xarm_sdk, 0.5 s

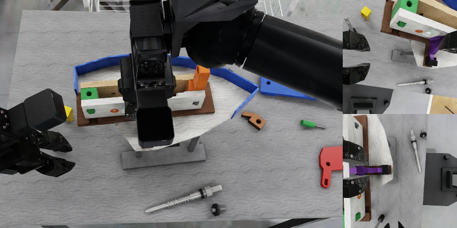R 428 -18 232, -1 0 -100, -8 100 0, 21. L 372 134 168, 11 -44 -89, -97 -24 -1, 24. Camera 153 3 867, 40 -10 -91, -6 -99 8
right.set_servo_cartesian([428.4, -17.9, 232.3, 180.0, -0.8, -175.6])
right.set_gripper_position(173)
left.set_servo_cartesian([372.0, 133.6, 168.2, -179.6, -27.2, -76.4])
left.set_gripper_position(203)

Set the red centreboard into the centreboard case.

right.set_servo_cartesian([408.8, -43.0, 258.8, 180.1, -1.2, -175.3])
right.set_gripper_position(518)
left.set_servo_cartesian([372.1, 133.6, 168.2, -179.6, -27.2, -76.4])
left.set_gripper_position(202)
